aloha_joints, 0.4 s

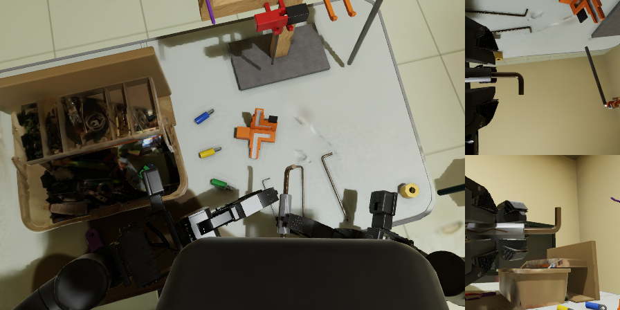R joints 16 -68 64 -119 -109 -15 57, 165 -79 123, 53 81 24, 11 21 -97, 21. L joints -1 59 -49 -131 108 16 -5, 218 -56 135, 21 -96 -17, -12 -20 97, 30. Camera 156 24 780, 23 -5 -97, -23 -97 0
[-0.010, 1.029, -0.858, -2.285, 1.881, 0.278, -0.081, 0.36, 0.275, -1.191, 1.114, -2.071, -1.904, -0.259, 1.001, 0.25]

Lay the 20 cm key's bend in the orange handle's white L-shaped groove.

[-0.025, 0.996, -0.869, -2.268, 1.878, 0.285, -0.060, 0.35, 0.275, -1.191, 1.114, -2.071, -1.904, -0.259, 1.001, 0.00]
